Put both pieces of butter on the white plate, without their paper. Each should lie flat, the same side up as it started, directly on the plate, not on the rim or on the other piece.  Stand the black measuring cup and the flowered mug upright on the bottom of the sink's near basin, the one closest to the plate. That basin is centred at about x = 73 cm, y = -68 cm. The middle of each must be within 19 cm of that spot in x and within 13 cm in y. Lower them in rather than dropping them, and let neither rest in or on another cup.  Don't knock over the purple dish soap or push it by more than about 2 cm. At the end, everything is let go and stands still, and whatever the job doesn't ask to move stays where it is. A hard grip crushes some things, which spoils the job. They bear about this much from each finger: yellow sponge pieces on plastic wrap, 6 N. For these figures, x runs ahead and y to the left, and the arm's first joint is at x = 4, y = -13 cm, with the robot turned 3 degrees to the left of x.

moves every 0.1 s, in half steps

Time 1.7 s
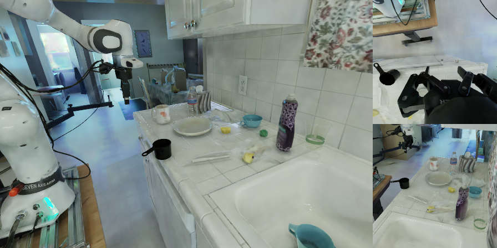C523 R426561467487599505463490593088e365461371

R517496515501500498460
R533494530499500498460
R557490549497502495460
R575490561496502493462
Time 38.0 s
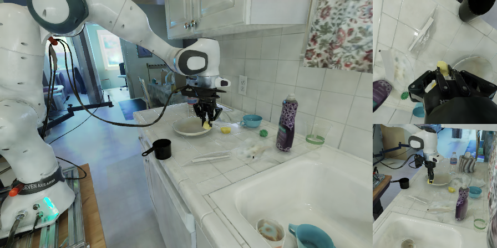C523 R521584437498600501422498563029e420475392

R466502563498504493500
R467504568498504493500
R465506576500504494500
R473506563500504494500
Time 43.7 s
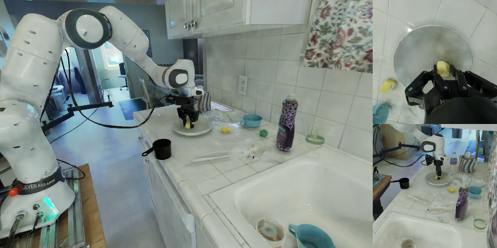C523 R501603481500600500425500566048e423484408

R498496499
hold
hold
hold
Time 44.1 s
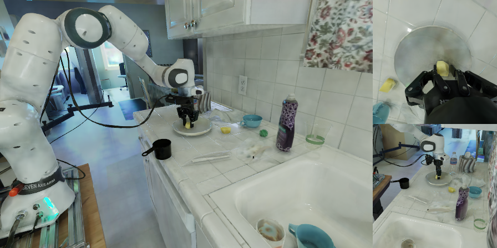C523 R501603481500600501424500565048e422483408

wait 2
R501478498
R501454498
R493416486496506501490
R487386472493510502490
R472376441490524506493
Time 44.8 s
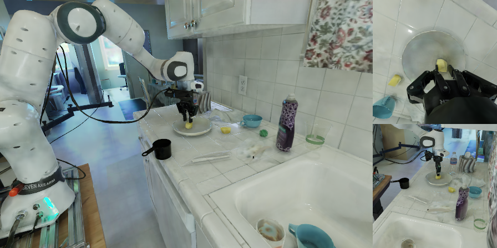C523 R501592479500600500425500566038e419480405

R463380415486536505500
R458408402486540505500
R453434398486540505500
R452454402486538507500
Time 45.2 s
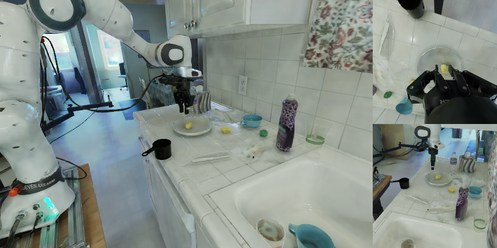C523 R496577467497600495437502577038e410472398

R463474430488530505500
R464478432491528504500
R463478428491530504500
R458476416490534506500
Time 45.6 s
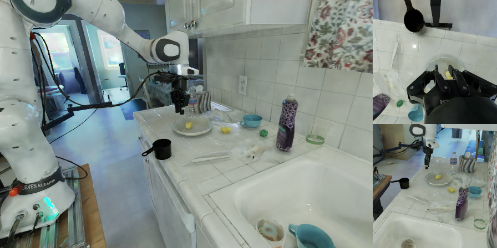C523 R491574457494599491446504584038e405468394

R468478433491528504500
R467480431491528504500
R462484426491530504500
R456486416490534506500
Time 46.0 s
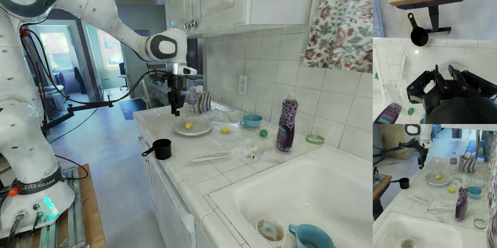C523 R486572446491599489456506590038e400465389

R468488435493528504500
R466496433493528504500
R466504435493530504500
R464512434492530506500
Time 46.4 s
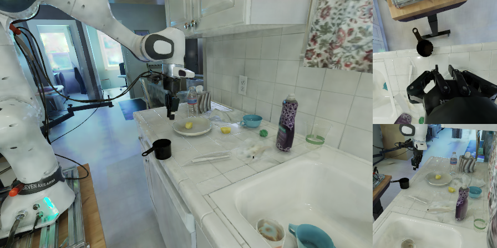C523 R481573436487598488467507594038e395463386

R467510439493528504500
R474512452493524504500
R479512463495520503500
R484512475496516501500
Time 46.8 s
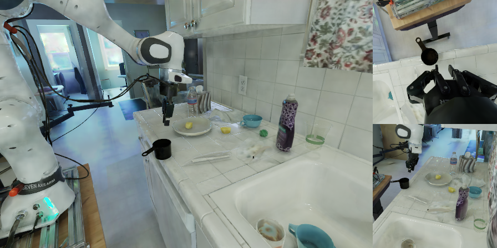C523 R477576429482598486474509596038e393462383

R491512481496514499500
R495510486496514499500
R501508488499512498500
R503508488499512498500
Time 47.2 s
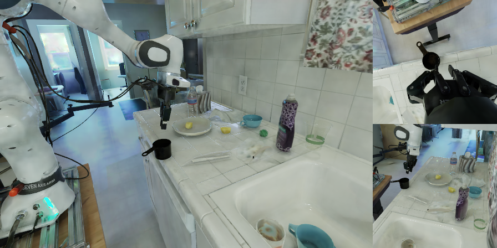C523 R474579426480597486477509597038e392462383

R505508489499512496500
R506504491499512496500
R507500496499510496500
R509496498499508496500
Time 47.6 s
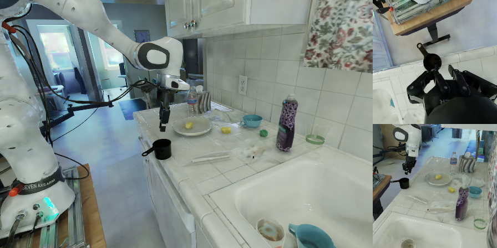C523 R473580425480597486479510597038e392462382

R512494501499508496500
R512494501499508496500
R514494502499508496500
R514496502499508496500
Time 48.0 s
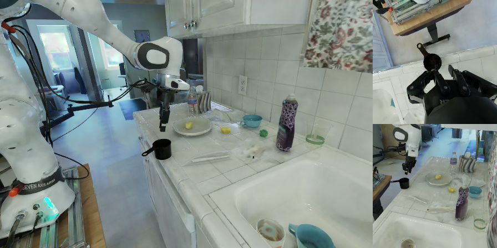C523 R474580424480597486480510598038e392462382

R512496503499506496500
R508496502
R506496502
R504498501
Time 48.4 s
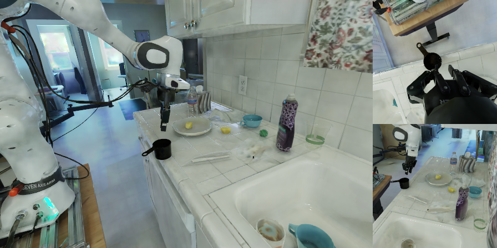C523 R474580424481597487483510598038e392462382

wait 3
R498520499
R492540498
R487564494
R482582489
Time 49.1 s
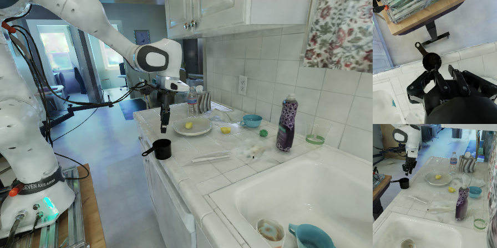C523 R474583425482598487483509598038e392462383

R483582487
R485574488
R490550491
R493528494
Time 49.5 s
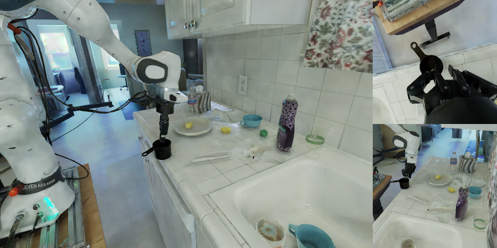C523 R472593424481597487483510598038e395463384

R497514495498498501462
R497508495498500499462
R497508495498500499465
R497508495498498499474
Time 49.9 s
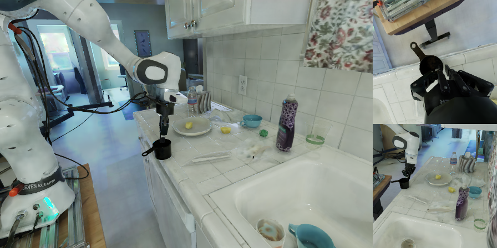C523 R472593423481597487483510598012e396463384

R497508495498498499483
R497506497498500499492
R499506498499500502495
R499506498499500502495
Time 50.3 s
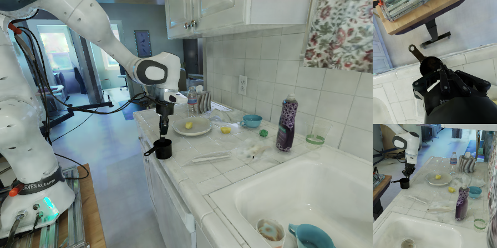C523 R472593423482597486482510598005e395463384

R499506498499500502495
R499506498
R499506498
R499506498
R499506498
R499488498
R499470498
R499448498
R499426498
R498428499
R499438502
